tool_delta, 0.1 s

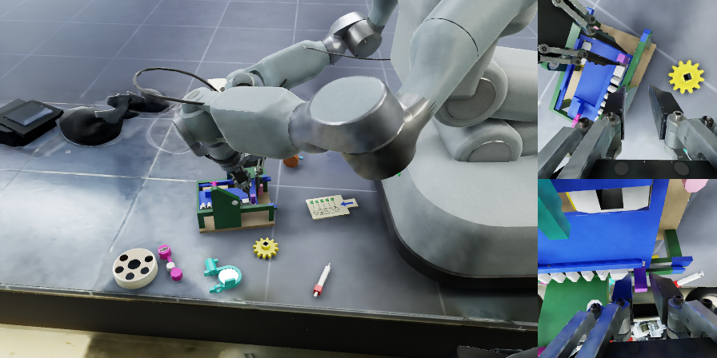R -43 787 840, 10 72 -69, 99 -1 14, 19. L -60 699 778, 19 92 35, 53 21 -82, 22. Camera 873, 0 65 76, 100 0 0

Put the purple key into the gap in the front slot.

R499500495500500500501 L500500500500500500501
